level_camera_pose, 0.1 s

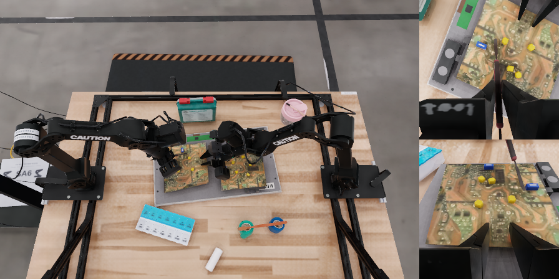R -28 980 367, -80 59 -9, -11 0 99, 23. L -149 920 363, 25 96 14, 49 0 -87, 6. Camera 1027, -1 91 42, 100 1 0
R493745342420559491489500599023 L463730341525596514549500413006

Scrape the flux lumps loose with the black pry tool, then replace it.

R493746342421561491489501599022 L464732341525596514549500413000
